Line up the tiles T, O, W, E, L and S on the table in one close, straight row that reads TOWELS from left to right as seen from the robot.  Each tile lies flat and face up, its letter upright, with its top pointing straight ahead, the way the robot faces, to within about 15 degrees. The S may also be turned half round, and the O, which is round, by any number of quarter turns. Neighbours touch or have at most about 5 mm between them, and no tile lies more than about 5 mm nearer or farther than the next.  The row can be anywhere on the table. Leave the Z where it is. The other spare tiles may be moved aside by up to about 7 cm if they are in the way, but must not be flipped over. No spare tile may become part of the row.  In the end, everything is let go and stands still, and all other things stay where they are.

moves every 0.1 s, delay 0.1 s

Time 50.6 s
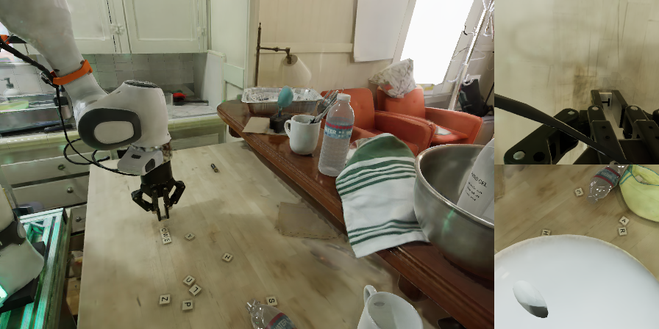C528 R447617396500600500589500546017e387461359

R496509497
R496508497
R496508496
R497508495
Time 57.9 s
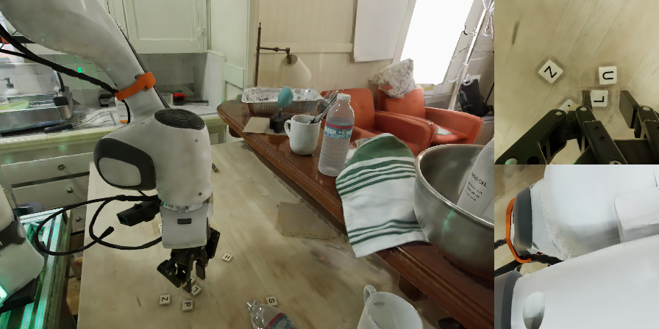C528 R477618346500600501560500580035e402465357

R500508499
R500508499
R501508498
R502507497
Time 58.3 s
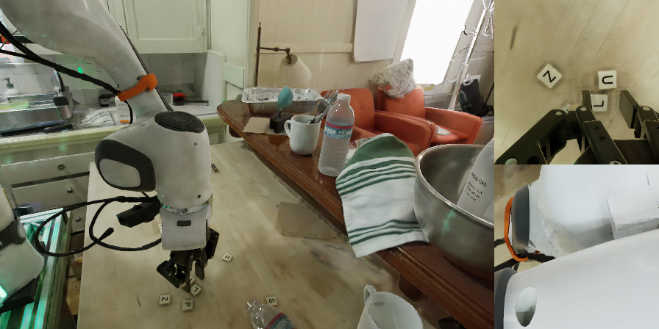C528 R476619347499600501560500580035e403466358

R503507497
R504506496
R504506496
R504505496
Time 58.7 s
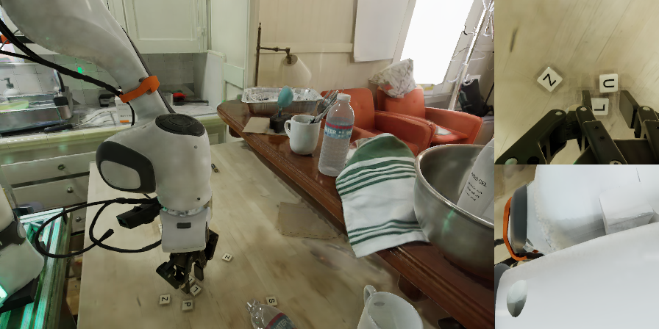C528 R476620347498600502560500580035e404466358

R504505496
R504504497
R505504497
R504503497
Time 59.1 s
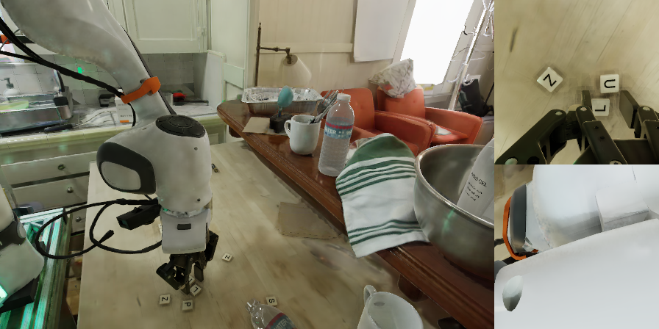C528 R476620346499600501560500580035e405466359

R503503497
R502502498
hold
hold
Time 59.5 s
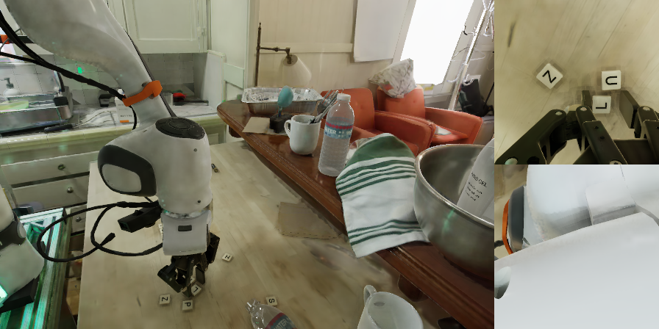C528 R477621346500600500560500580035e406467359

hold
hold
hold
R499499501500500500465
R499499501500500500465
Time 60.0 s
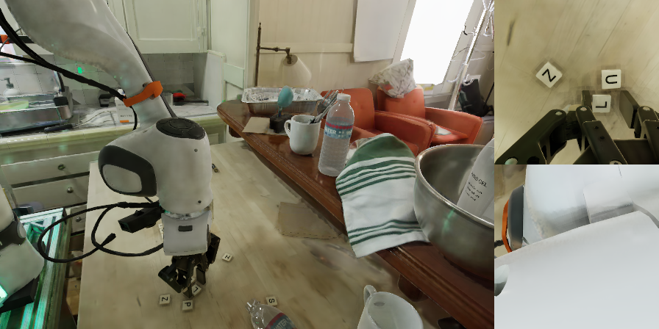C528 R477621346500600500560500580033e406467359

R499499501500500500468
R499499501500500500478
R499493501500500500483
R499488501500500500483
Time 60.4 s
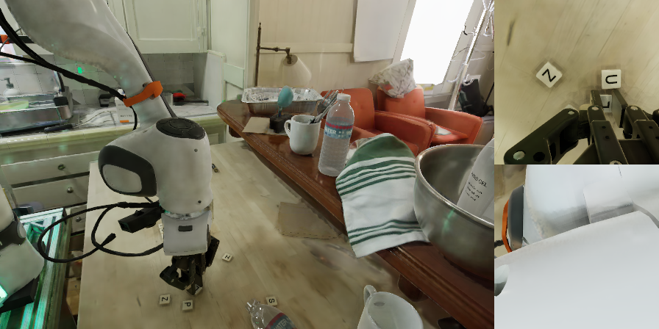C528 R477621346500600500560500580017e405467359

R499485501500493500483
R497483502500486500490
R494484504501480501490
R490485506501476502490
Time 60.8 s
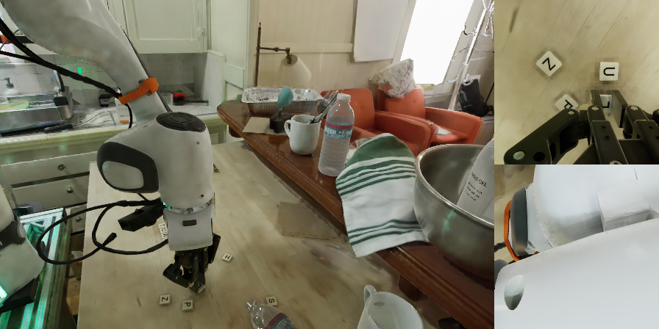C528 R479618346502600498551500586017e403466358

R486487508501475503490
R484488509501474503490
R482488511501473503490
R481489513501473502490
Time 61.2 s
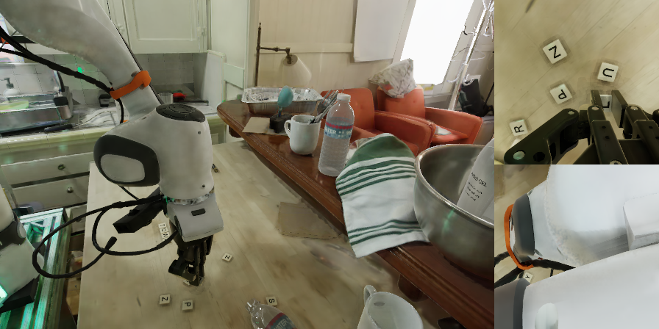C528 R478616347502600498527501596017e400464356

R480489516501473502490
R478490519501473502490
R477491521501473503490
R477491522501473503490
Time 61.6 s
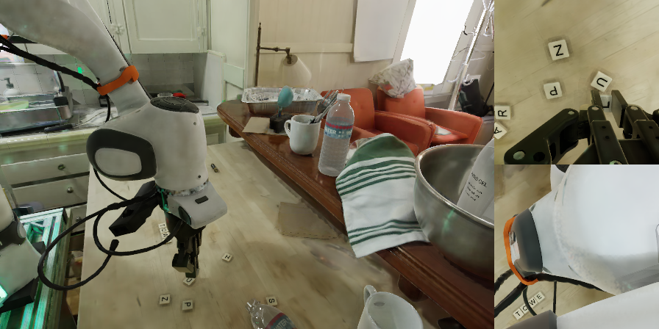C528 R475614351502600498500502600017e396463354

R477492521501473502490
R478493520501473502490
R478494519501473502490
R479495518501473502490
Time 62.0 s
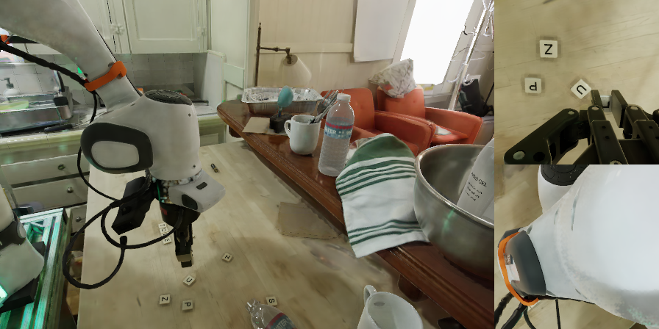C528 R471613357502600499473502596017e392462353

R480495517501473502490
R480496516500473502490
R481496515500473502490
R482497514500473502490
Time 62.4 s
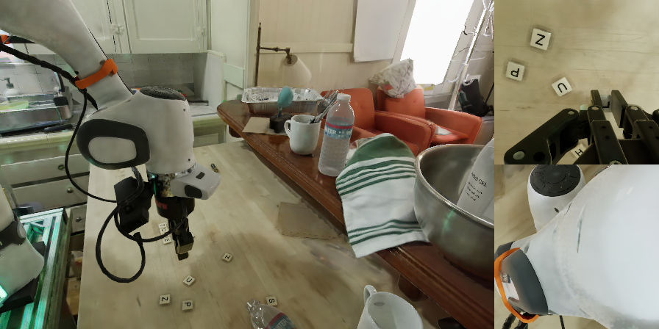C528 R467613361502600499448502585017e390461352

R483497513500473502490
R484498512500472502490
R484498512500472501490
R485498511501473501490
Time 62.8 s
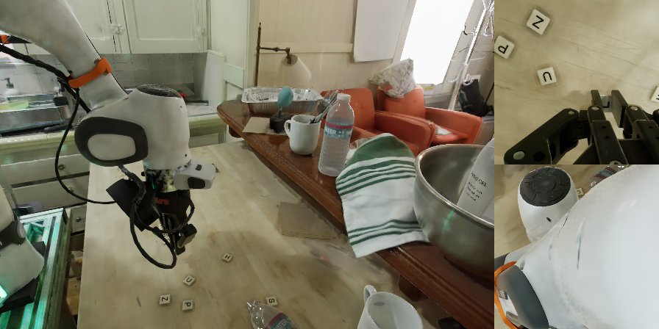C528 R464613365501600499427501568017e389461352

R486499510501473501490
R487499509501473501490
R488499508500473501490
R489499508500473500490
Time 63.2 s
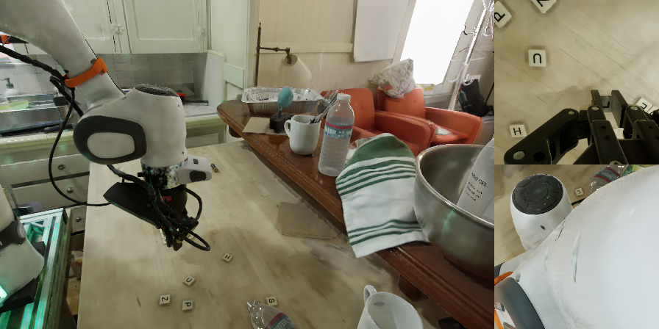C528 R462613368500600499411501545017e388461351

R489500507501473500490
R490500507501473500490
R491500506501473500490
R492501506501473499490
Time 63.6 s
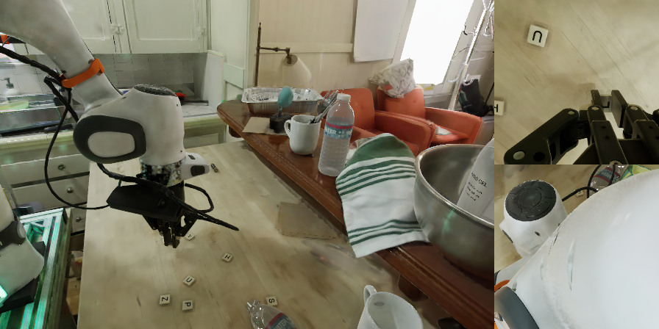C528 R460614370500600499402500520017e388461351

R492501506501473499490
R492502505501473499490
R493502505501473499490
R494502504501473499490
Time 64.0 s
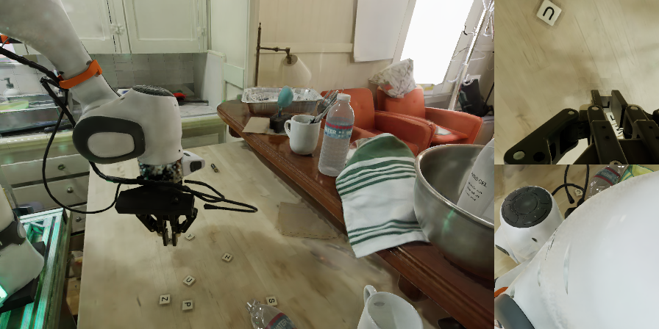C528 R459615371500600499400500492017e388461351

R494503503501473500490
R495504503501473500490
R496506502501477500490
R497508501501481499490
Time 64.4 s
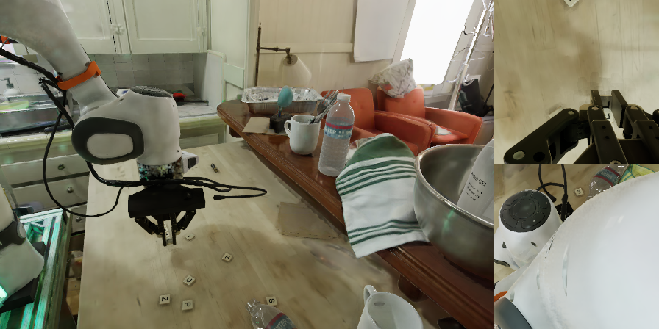C528 R458615372500600500406500466017e389461352

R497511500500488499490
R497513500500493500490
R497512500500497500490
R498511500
